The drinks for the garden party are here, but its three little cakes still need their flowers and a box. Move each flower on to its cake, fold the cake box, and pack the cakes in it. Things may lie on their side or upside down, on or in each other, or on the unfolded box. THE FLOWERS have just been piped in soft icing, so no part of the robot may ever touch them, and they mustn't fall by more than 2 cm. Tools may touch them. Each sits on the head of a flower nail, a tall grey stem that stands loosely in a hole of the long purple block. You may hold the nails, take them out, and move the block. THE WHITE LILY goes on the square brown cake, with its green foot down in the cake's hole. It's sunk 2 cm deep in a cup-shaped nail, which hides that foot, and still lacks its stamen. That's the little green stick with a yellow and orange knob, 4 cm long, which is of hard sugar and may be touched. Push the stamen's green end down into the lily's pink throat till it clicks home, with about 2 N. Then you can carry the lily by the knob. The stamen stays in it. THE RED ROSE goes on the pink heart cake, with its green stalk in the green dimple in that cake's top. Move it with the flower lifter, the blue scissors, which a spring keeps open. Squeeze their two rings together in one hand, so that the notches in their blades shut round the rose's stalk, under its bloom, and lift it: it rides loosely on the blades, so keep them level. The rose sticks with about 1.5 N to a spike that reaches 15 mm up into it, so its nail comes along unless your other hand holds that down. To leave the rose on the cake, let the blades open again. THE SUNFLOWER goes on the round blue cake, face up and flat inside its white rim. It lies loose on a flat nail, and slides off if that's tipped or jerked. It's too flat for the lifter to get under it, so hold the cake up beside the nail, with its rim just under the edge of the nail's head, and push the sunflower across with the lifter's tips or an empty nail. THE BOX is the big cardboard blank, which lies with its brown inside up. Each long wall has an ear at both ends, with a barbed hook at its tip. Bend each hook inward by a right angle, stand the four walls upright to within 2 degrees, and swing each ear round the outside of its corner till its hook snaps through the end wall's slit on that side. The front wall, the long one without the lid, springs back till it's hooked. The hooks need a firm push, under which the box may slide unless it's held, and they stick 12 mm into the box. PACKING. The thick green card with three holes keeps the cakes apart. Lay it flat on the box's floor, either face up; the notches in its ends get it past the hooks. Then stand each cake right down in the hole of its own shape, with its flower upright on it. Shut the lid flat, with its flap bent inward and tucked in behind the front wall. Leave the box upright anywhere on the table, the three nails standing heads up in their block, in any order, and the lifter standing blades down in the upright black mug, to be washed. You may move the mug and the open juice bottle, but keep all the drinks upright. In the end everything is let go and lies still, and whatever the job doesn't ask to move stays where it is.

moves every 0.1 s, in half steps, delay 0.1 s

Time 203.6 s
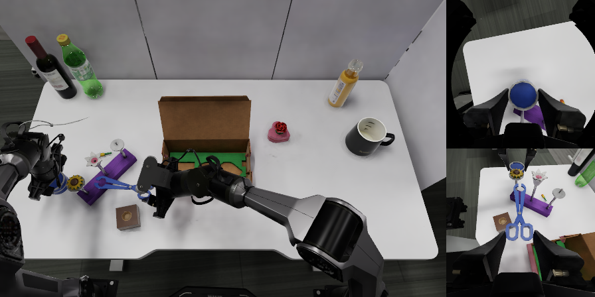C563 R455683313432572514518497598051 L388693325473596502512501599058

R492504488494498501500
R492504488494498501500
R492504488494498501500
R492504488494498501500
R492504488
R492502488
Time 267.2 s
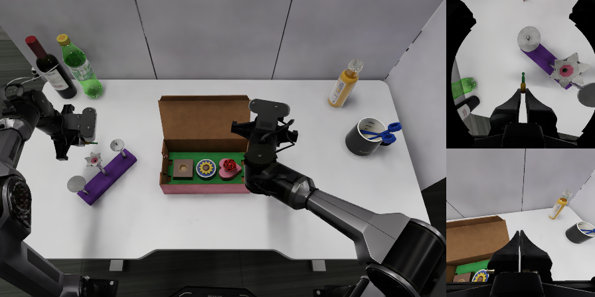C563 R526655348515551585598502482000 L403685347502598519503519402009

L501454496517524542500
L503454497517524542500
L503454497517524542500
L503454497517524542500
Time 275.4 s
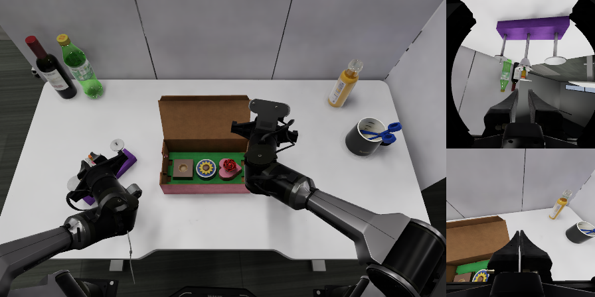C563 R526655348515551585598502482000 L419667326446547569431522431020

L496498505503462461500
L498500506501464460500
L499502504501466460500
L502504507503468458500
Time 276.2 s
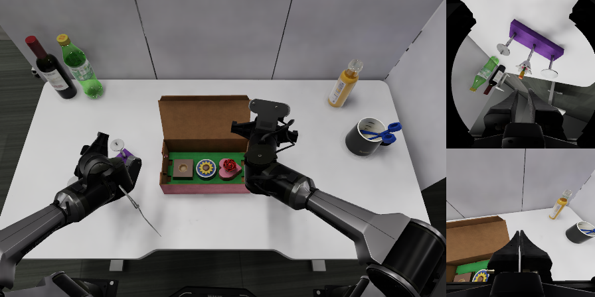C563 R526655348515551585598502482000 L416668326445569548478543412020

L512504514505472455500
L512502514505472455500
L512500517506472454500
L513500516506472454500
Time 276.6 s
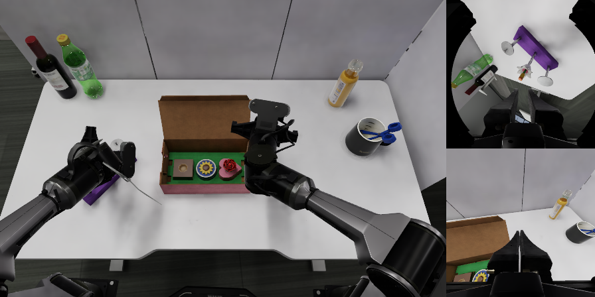C563 R526655348515551585598502482000 L416669326453580538504545411020

L513500518507472457500
L515498520507474457500
L512496520507474457500
L512496520508472455500
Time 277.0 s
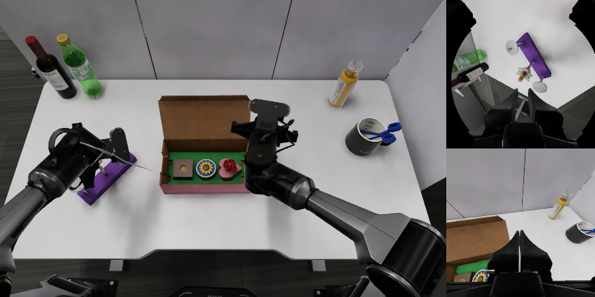C563 R526655348515551585598502482000 L416670327465588531531542415020

L512494523509472456500
L512494523509472456505
L511494524511472458505
L511492524511472458500
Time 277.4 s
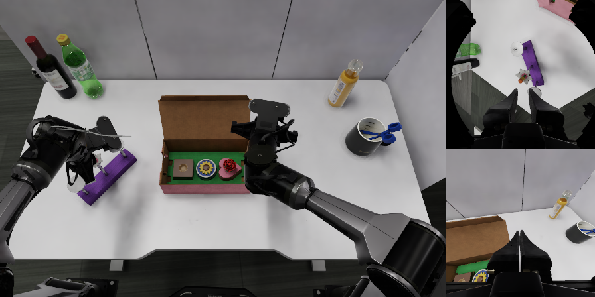C563 R526655348515551585598502482000 L416671327479594526555533423024

L512490527511472458500
L510490529511472458500
L509490528513472459500
L507488529513472459500
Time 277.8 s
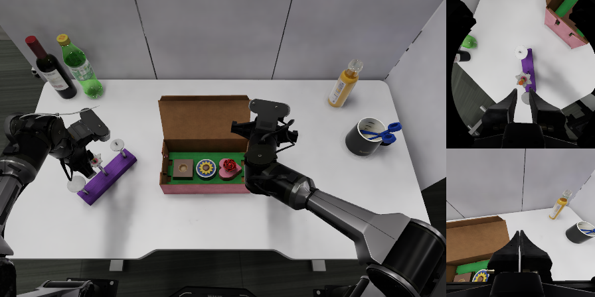C563 R526655348515551585598502482000 L416672328495597524574520435024

L507488529513470459500
L505486529513470459500
L505486529513470462500
L504486527511480473500
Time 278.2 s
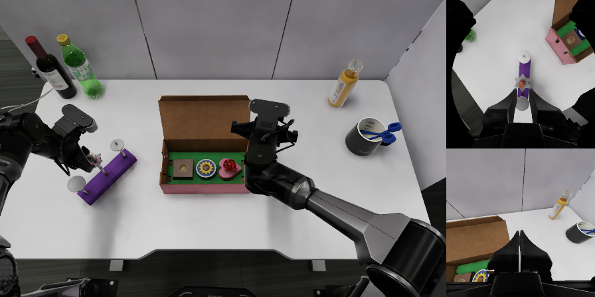C563 R526655348515551585598502482000 L417672330512596526587503450024

L504486524511490486500
L502488520509496495500
L502488517510500498500
L502488517508500499500
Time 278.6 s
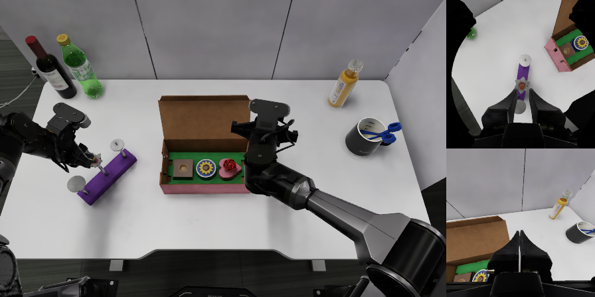C563 R526655348515551585598502482000 L417671331516595528589498454024

L501488518508500499500
L502490517508500499500
L502490517508500499500
L502488517510500500500
L502488517510500500500
L502488517508500499500
L502488517508500499500
L502488517508500499500
L502488517508500499500
L502488517508500499500
L500490516508500499500
L500492513507500501500
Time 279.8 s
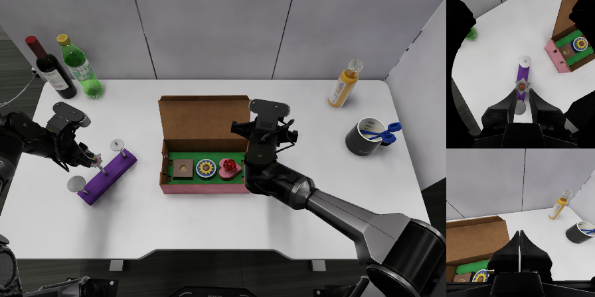C563 R526655348515551585598502482000 L417671332517594529589499454024

L498494509
L499496504
L499496504
L499496504
L499496504
L499496504
L499496504
L499496504
hold
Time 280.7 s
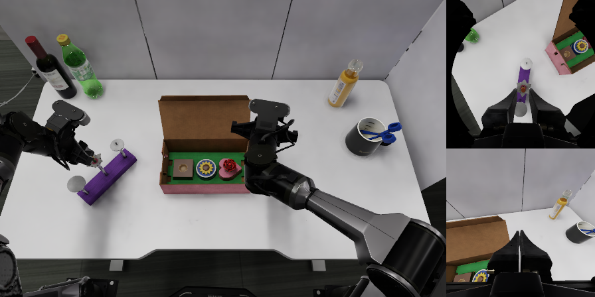C563 R526655348515551585598502482000 L417671333516594531589500454024

hold
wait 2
L500508500
L500518500
L501528498
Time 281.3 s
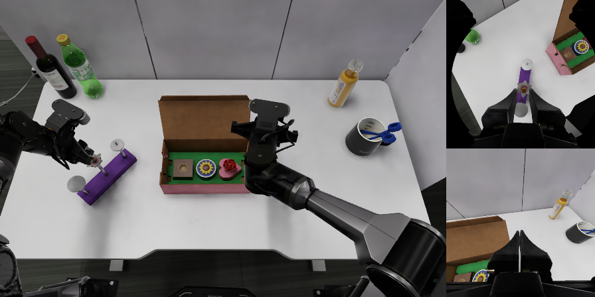C563 R526655348515551585598502482000 L417670334516593533589501454024

L504536495
L503538493
L503536493
L503528493
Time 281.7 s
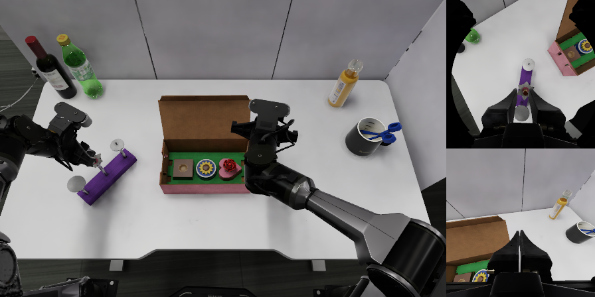C563 R526655348515551585598502482000 L417674334515593533589501455024

L503520493
L503512493
L503510493
L503512493496500499494
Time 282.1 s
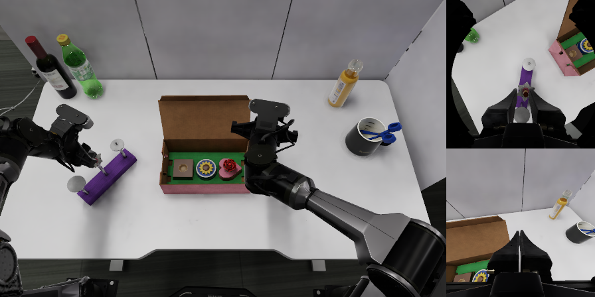C563 R526655348515551585598502482000 L417675334515593533589501455024

L503510493496500499494
L503510493497500497488
L502510491497500497489
L502510491496500499491
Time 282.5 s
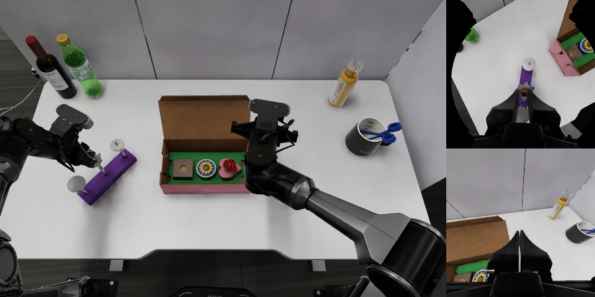C563 R526655348515551585598502482000 L417676334516593533589501454010

L502510491496500499494
L502510491496500499494
L502510491496500499495
L502510491496500499504
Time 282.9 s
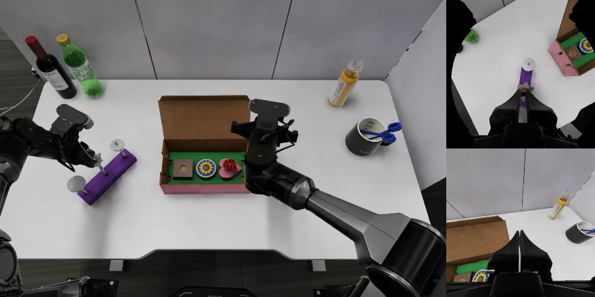C563 R526655348515551585598502482000 L417676334516593533589501454009

L503516490
L503524490
L502528488
L503532487
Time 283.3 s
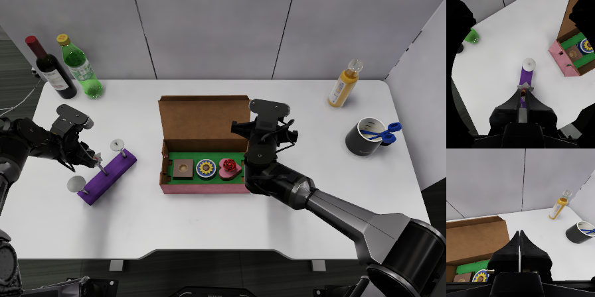C563 R526655348515551585598502482000 L417676334516593534589502454009

L503528487
L504526483493500499500
L504522483491500498500
L504522483491500498500
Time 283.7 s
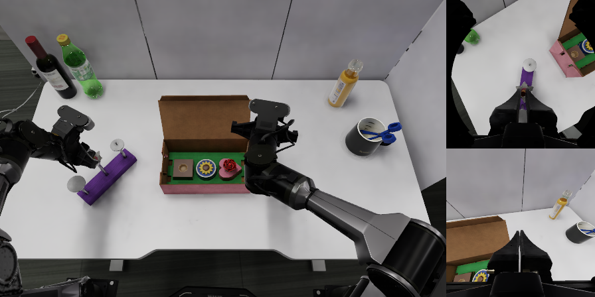C563 R526655348515551585598502482000 L417677335516592535589502454009

L504508483491500498500
L504492483491500498500
L505474484491500498500
L503458487493500499500
L502450491
L499448492
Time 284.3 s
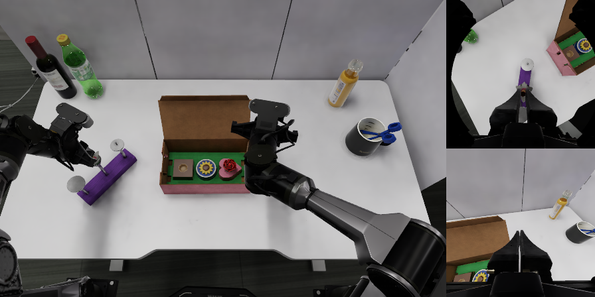C563 R526655348515551585598502482000 L417672334517593532589500454009

L499464492
L500480490
L500492490
L500494490
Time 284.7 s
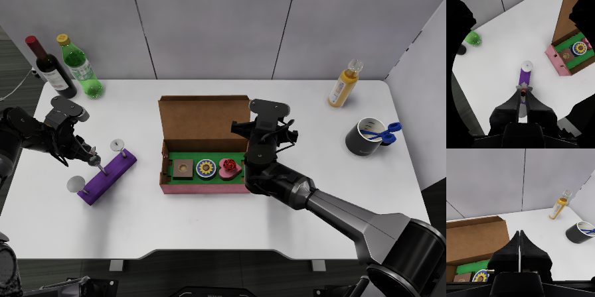C563 R526655348515551585598502482000 L417669334517593532589500454009

L499494492
L499494492
L499494492
L501494493
L501494493
L501494493
L499496494
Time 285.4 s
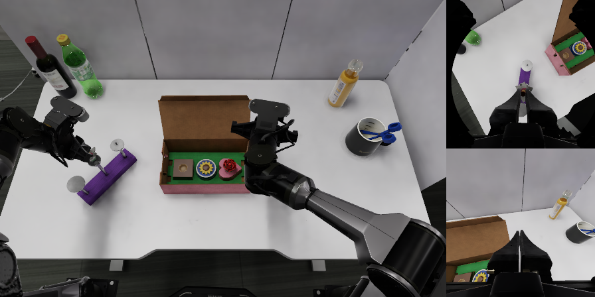C563 R526655348515551585598502482000 L417668334517594531589500454009

L499496494
L499496494
L499496494
L499496494
L501498496
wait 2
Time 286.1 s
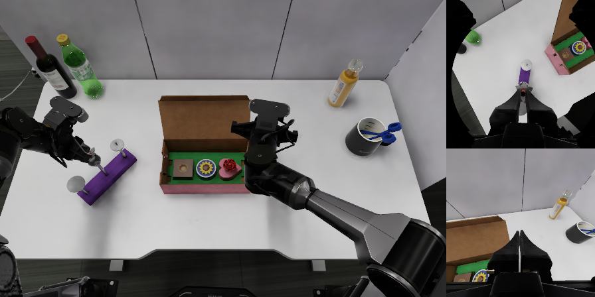C563 R526655348515551585598502482000 L417668333516594531589500454009

hold
L523504500502502501500
L544508502502506501500
L570516505504510501500
L582522507504510501500
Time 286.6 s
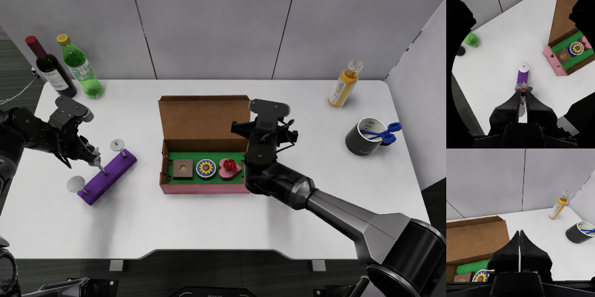C563 R526655348515551585598502482000 L423668333517593531587501451009

L577522506503510503500
L577520506503510503500
L579522507503510503500
L582526507503510503500
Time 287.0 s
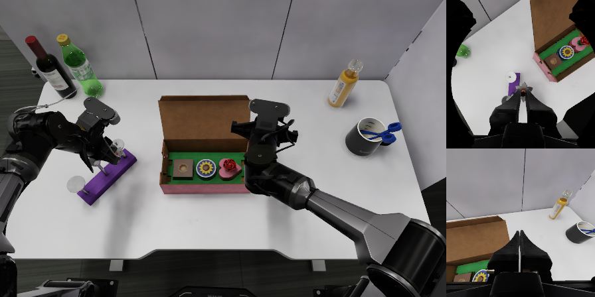C563 R526655348515551585598502482000 L436669334518593533584503446009

L585532506503510503500
L586534508500510503500
L586534508500510503500
L586530508502510504500
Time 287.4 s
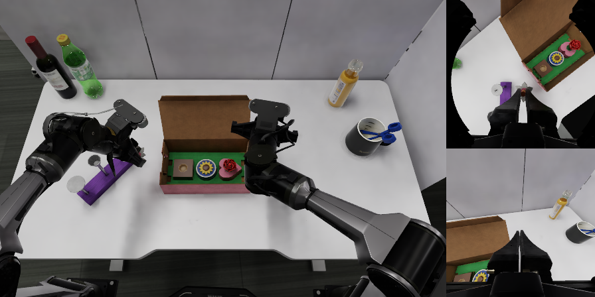C563 R526655348515551585598502482000 L450673334518593533580505441009

L590524513505510504500
L588520515506510502500
L584532516504510501500
L576542514504510501500
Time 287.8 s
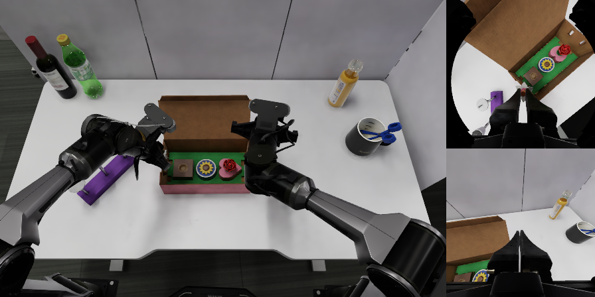C563 R526655348515551585598502482000 L464676335519592533576508436009

L562542512504508501500
L541544510
L524544509
L512546507
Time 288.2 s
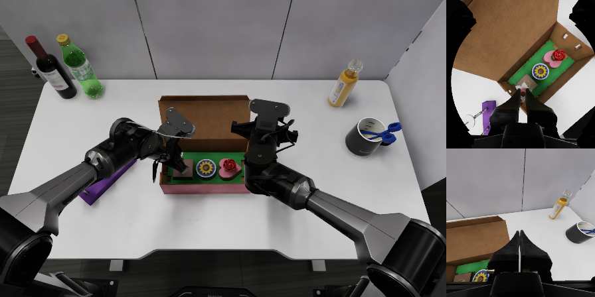C563 R526655348515551585598502482000 L471682337520592535574509434009

L507548501
L506540499
L504536498
L504534498
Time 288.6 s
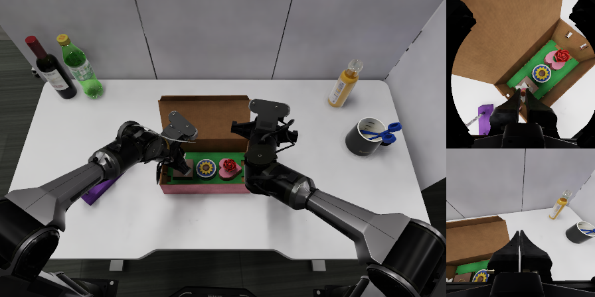C563 R526655348515551585598502482000 L472686337520592535575509434009

L503534497
L503534497
L503534497
L503528497
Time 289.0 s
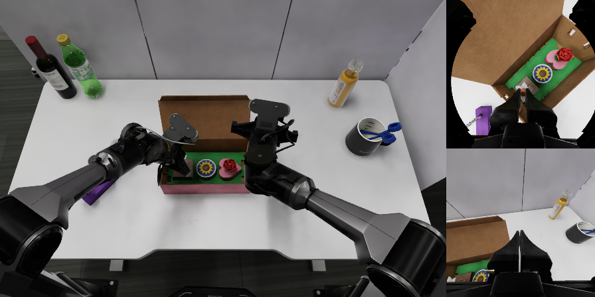C563 R526655348515551585598502482000 L472689337520591535575509434009

L501524496
L501518496
L501518496
L501518496
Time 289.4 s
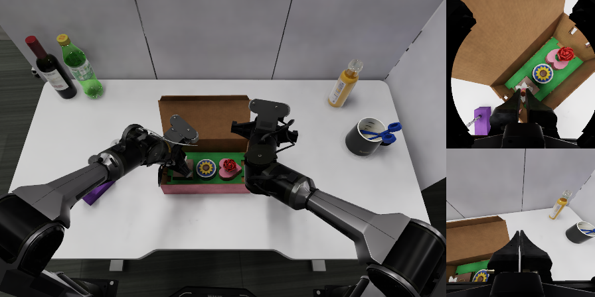C563 R526655348515551585598502482000 L472690337520591535575509434009

L501518496
L501516496
L501516496
L501514496
L503512497
L503512497
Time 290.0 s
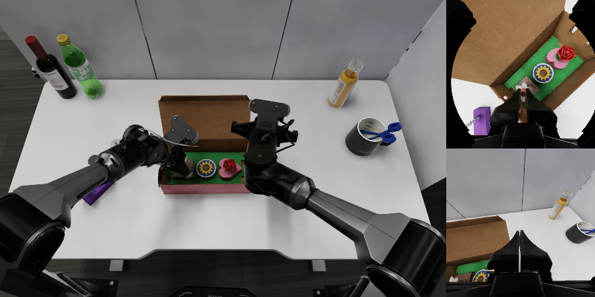C563 R526655348515551585598502482000 L472691337520592535574509434009

L503510497
L500510497
L500510497
L500510497
L501510498
L501510498
L501508498
L501506498
L500506497
L500506497
L501506498
hold
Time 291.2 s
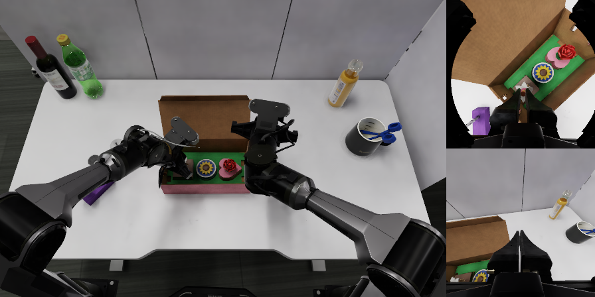C563 R526655348515551585598502482000 L472692337520592535574509434009

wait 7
L501506498
L504512498
L504512498
L503512500
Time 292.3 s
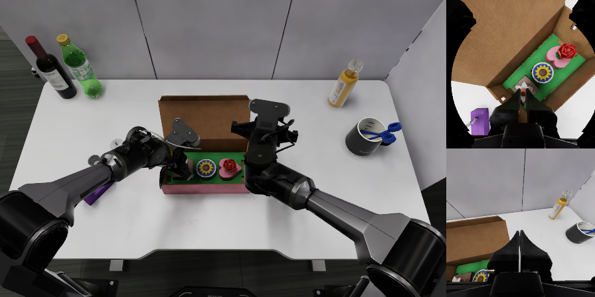C563 R526655348515551585598502482000 L473693337520592534574509433009

L500514500
L500510500
L500512500
L500514500
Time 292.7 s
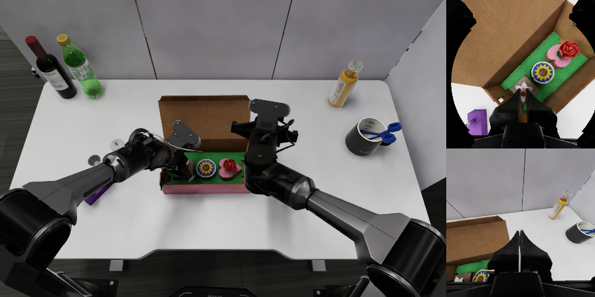C563 R526655348515551585598502482000 L473695337520592534574509433009

L500510500
L500506500
hold
hold
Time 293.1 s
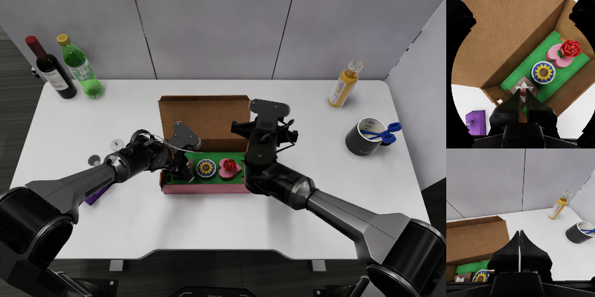C563 R526655348515551585598502482000 L473696337520592535574509433009

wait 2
R492508491493490505500 L500502500500500500514
R485514480488482508500 L500502500500500500509
R474526469482472513500 L498484499
R464534461476464517500 L500466500
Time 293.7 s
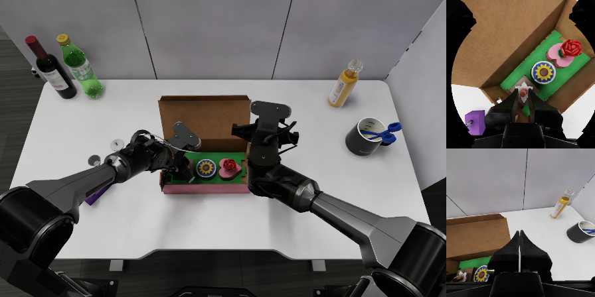C563 R524656345508554584599504488000 L473697337520592534574509433019

R464534461476464517500 L499436502
R466532462479466517500 L502408507504498498500
R473524473486474514500 L504410508505498497500
R474522474489476514500 L507410516511490493500
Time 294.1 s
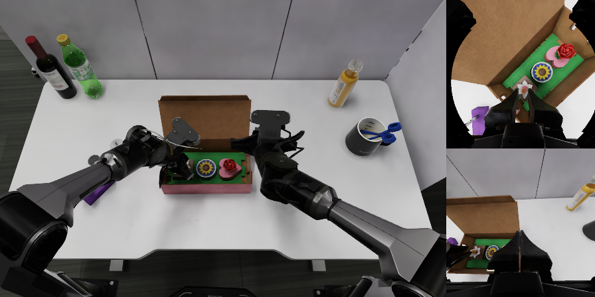C563 R521661339489564576599511505000 L473688337519592534575509434019

R474520474490476515500 L511408524516482490500
R478516477492480514500 L512416527517482488500
R473518473492478517500 L514416534521476486494
R469522468492474519500 L516416538525472484494
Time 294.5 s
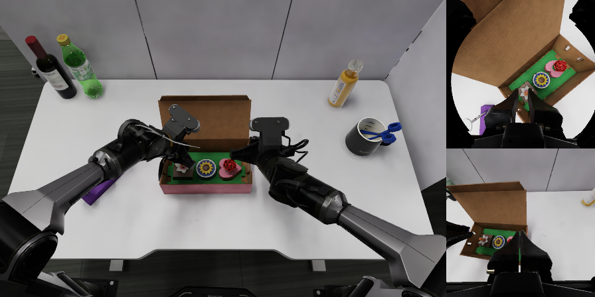C563 R518664335477567571597518515000 L475678340520588542581510442016

R464524461494472521500 L518408545529468483493
R461524459495470522500 L520404549532466482495
R462522462500474523500 L521404553533466481500
R465520464502476522500 L522406556535466479500
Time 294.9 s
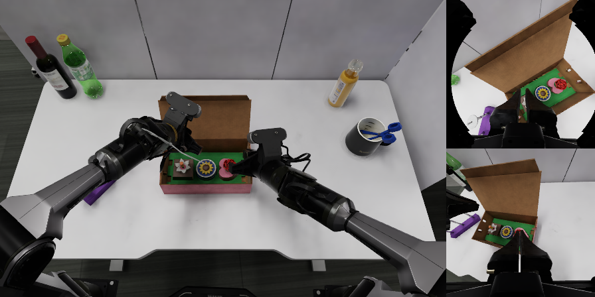C563 R514670328461567563592527528000 L478668347516580558590512459008

R465518464504478524500 L522414559533466478500
R463518463505478522500 L524424560532466479500
R465514467508482519500 L526440564531466481500
R468512469509484518500 L526448567531466481500
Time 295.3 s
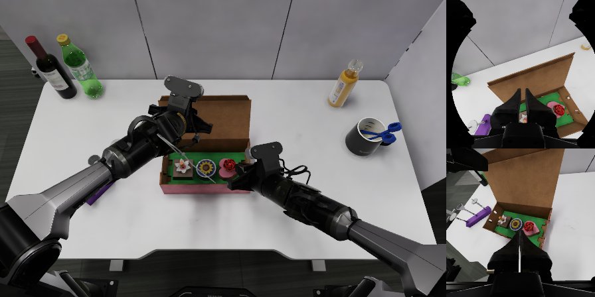C563 R509675321447563557585535540000 L482657357512567573597507478008

R466520472514488514500 L526462573531464481495
R460528473516488513500 L525470577529464483495
R461530482517490508500 L522476569527468486500
R466530488516494505500 L516478559523472488500
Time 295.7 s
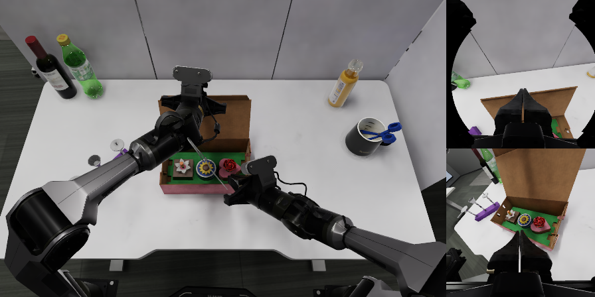C563 R505680316439557556579538547000 L488655368504555584600500496000

R462534490520492501500 L507478536516480493500
R459542487524494499500 L498478519511488496500
R462540490524496496500 L492478507507492498500
R469534493525498494500 L491478505504494498500
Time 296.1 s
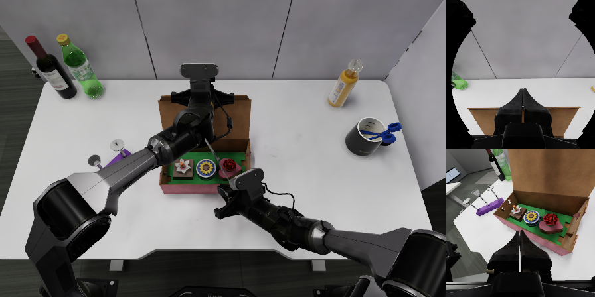C563 R498687312437552557576532556000 L490655373500550587600497502000

R469534493529498490500 L492480504
R468538492535498485500 L492482504
R478528495527500488500 L492484504
R485522503526502490500 L492484504
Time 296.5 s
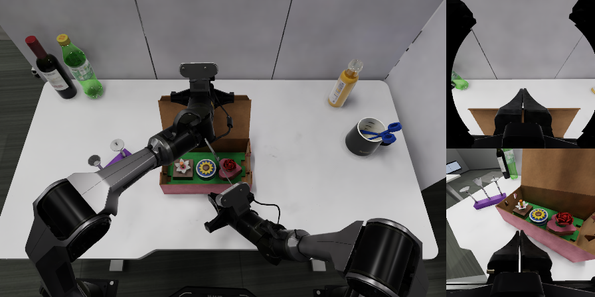C563 R493693309438549562576518563000 L490654373500550587600497502000

R483520505526502490500 L492484504
R485520516526502490500 L493484502
R486514527521502493500 L495486503
R489506532517504495500 L496488502
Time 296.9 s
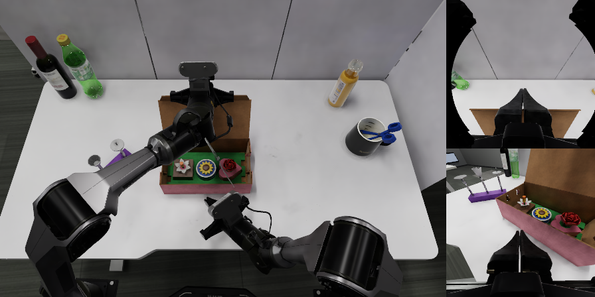C563 R490698309440546565576506565000 L490653373499549587600497503000

R492504529514502498500 L497490500
R496500530511502499500 L497494500
R501500531509504502500 L497494500
R501498531506504502500 L497494500
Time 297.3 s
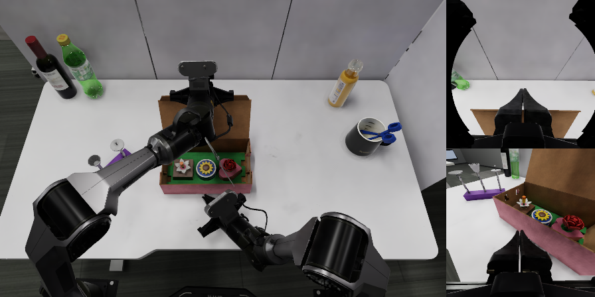C563 R489700312441545567576503565000 L490653373499549587600496503000

R499498530506502502500 L497494500
R499496527506502502500 L497494500
R498496519506502502500 L497494500
R499496514 L497494500
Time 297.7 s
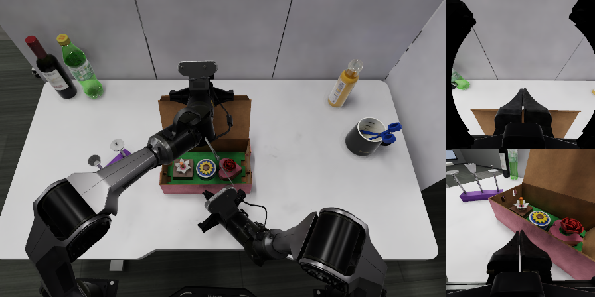C563 R489700314441545567576502565000 L490653373498549587600497504000

R500496513 L499494502
R500494513 L500496500
R498494512 L500496500
R498494512
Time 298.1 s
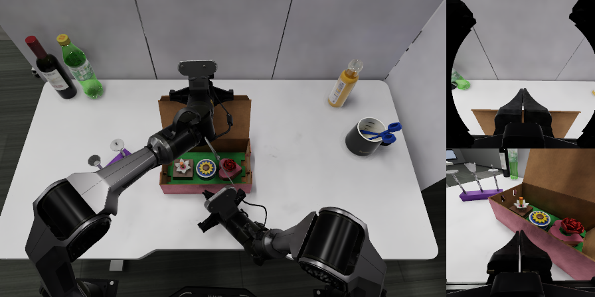C563 R489700314441545567576502565000 L489653373498549587600496504000

R500494513
R500494513
R500494513
R500494513
R500494513
R500494510
R501496506
hold
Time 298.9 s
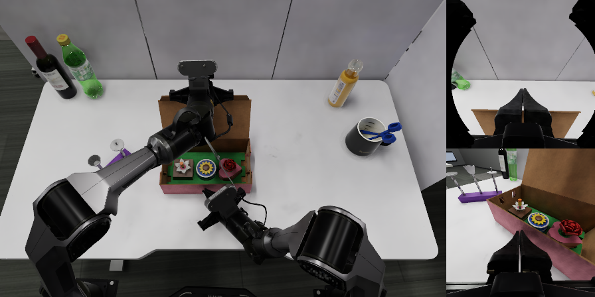C563 R489699316441543568576502565000 L489653373498549587600496504000

hold
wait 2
L501512493
L504524485
L505538481
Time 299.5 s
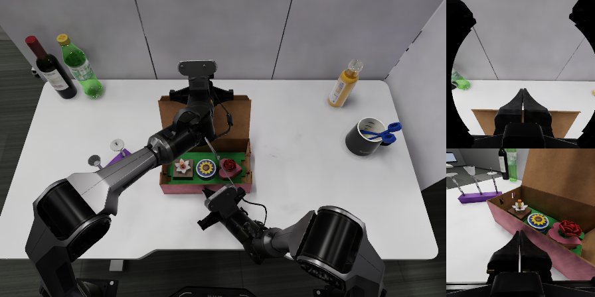C563 R489699316441542569576501565000 L489653373498549587600496504000

L503546480
L502544481
L501542483
L503552477
